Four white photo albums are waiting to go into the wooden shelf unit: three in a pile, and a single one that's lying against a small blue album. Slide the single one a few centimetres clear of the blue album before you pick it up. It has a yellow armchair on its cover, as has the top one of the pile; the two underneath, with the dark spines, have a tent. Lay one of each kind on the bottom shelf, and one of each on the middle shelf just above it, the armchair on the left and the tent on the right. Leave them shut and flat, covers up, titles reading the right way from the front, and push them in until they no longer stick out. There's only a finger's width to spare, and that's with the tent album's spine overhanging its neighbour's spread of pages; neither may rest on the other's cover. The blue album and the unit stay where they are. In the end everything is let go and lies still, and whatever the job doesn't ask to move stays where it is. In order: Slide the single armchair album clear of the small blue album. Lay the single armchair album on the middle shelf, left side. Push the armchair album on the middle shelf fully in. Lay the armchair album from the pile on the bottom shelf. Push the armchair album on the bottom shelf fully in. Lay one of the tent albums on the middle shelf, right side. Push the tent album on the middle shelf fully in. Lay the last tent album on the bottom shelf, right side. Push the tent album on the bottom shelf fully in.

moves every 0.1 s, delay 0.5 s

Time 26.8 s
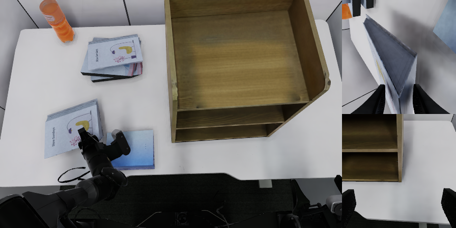C571 R586672266490550586599502511099 L436711301454562564526578443030

L500498501
hold
hold
hold
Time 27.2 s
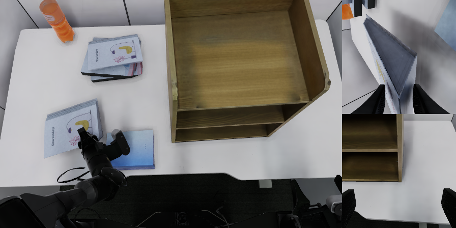C571 R586672266490550586599502511099 L436710301454561564525578443030

hold
hold
L502495498501504501490
L504491496501507501490
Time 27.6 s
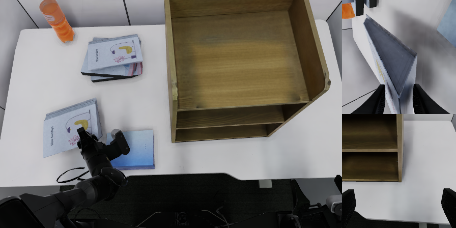C571 R586672266490550586599502511099 L436710301453561564525579444030

L507484491501513502490
L509479487501518504490
L511476482500525506490
L512475479500529508490
L513475477500532508490
L515476477500533508490
L517476477500533506490
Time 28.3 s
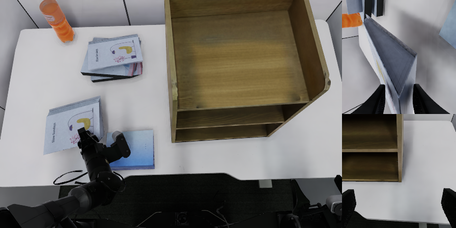C571 R586672266490550586599502511099 L438705300460559570520580444030

L519476477500533505490
L521476476500533504490
L524473475500533502490
L526471473500533501490
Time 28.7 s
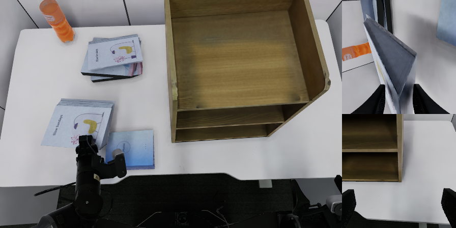C571 R586672266490550586599502511099 L443695294482556581498582443030

L526469472500534500490
L523468468500533499490
L520467464500533498490
L520468461499532497490
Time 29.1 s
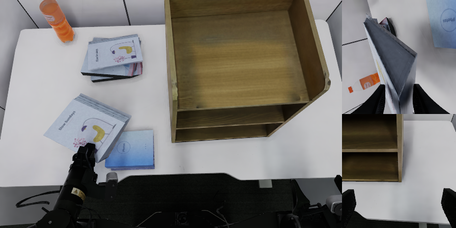C571 R586672266490550586599502511099 L448687286508556583476582448030

L522468459499531495490
L528471462499529494490
L533475465499528494490
L538478471500525494490
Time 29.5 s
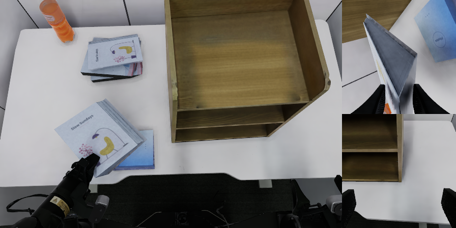C571 R586672266490550586599502511099 L452679276533560573458579455030

L541480476501523493490
L541481483502519492490
L539481489503514491490
L530481495503508491490
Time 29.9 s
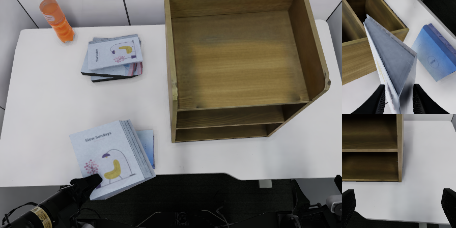C571 R586672266490550586599502511099 L457673263554564555445576466030

L522481499503505491490
L516482502503502491490
L514482504503501491490
L514482505503500491490
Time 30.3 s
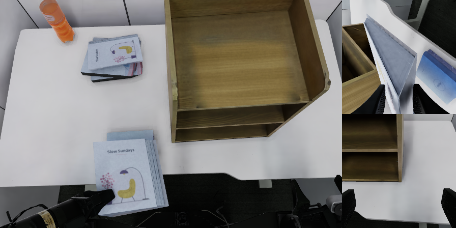C571 R586672266490550586599502511099 L466672255563567539437574477030

L514482505503500491490
L512484504503500491490
L509487503502500493490
L506491502502500495490
